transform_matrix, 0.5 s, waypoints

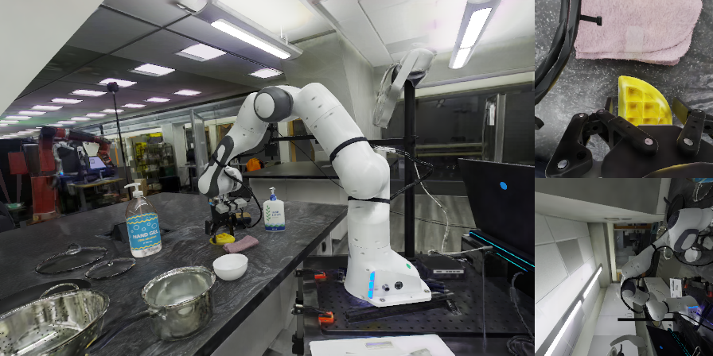R 529 -324 20, -3 1 -100, 65 76 -2, 89. Camera 184 736 443, 12 -98 -15, -99 -11 -8
matrix: -0.757 0.653 -0.032 0.529 0.653 0.757 0.007 -0.324 0.029 -0.015 -0.999 0.020; gripper: 0.089

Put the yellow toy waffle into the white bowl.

matrix: -0.753 0.658 -0.002 0.537 0.658 0.753 0.003 -0.326 0.003 0.001 -1.000 0.017; gripper: 0.088
